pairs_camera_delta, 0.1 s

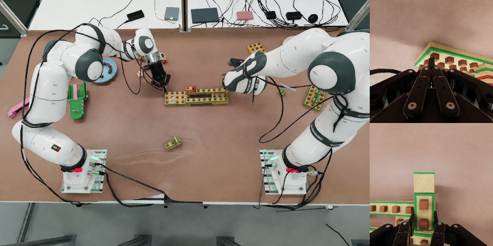R 252 -209 1213, -22 18 96, 97 8 21, 31. L -120 -197 1247, 32 86 40, 89 -41 19, 0. Camera 1087, -2 -42 -91

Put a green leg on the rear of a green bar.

R: position x=-8 y=-3 z=+8 rotation rx=-0.4 ry=+0.3 rz=-0.2 grip=-31 | L: position x=+2 y=+10 z=+18 rotation rx=+0.0 ry=-1.1 rz=-1.2
